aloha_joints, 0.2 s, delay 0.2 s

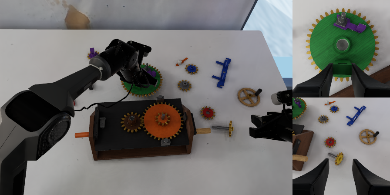R joints -26 53 -36 35 50 -56, 238 -315 197, 65 13 -75, 19 -98 -1, 39. L joints -33 126 -104 3 52 -10, 440 19 79, 30 -13 -94, -42 -91 -1, 30. Camera 2 4 683, 52 -3 -85, -2 -100 2
[-0.579, 2.203, -1.816, 0.047, 0.911, -0.167, 0.30, -0.449, 0.920, -0.621, 0.616, 0.877, -0.973, 0.39]

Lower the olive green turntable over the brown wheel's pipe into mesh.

[-0.611, 2.016, -1.720, 0.060, 0.911, -0.218, 0.20, -0.448, 0.920, -0.621, 0.616, 0.877, -0.973, 0.40]
